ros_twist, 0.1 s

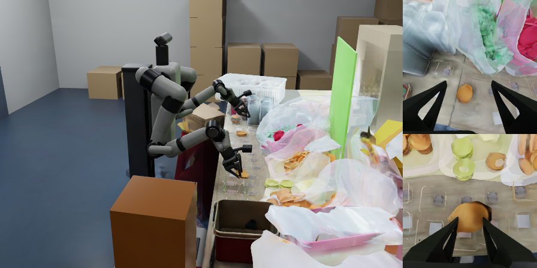R 413 -253 65, 51 -4 -86, -8 -100 -1, 49. L 448 405 143, 70 13 -71, 17 -99 -1, 89. Base. Camera 404 -1853 833, -9 93 -34, 99 10 0

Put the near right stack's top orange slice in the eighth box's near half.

right_twist: {linear: {x: -0.067, y: 0.032, z: -0.016}, angular: {x: -0.01, y: 0.09, z: 0.27}}
right_gripper: {position: 0.047}
left_twist: {linear: {x: 0.000, y: 0.000, z: 0.004}, angular: {x: 0.00, y: 0.00, z: 0.00}}
left_gripper: {position: 0.089}
cmd_vel: {linear: {x: 0.000, y: 0.000}, angular: {z: 0.00}}
